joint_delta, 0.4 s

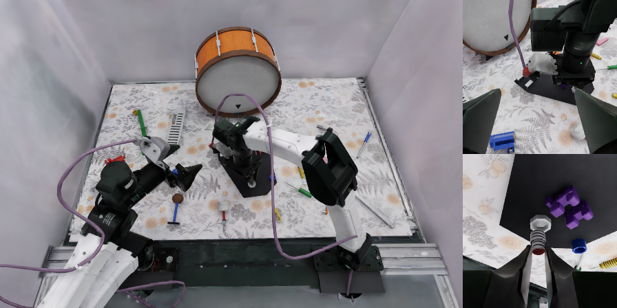R joints 48 123 98 -65 -1 -4, 251 -26 54, 0 -1 -100, 79 -61 0, 14. L joints -20 29 27 -3 22 1, 226 157 250, 74 -67 -8, -67 -74 1, 88. Camera -126 23 853, 51 2 -86, 0 -100 -2

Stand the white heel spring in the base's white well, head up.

R504500476527516508486 L500500500500500500501
